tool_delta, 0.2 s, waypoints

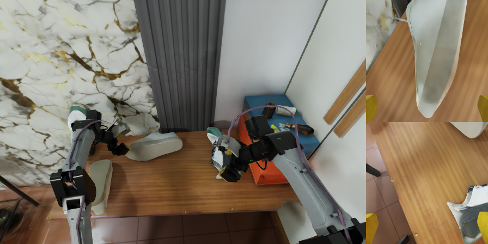R 148 606 373, -57 79 21, 38 3 93, 94. L -296 728 570, 56 75 34, 49 4 -87, 94. Camera 872, -1 72 69, 100 2 0

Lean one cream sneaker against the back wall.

R500500500500500500499 L494505514495502496501
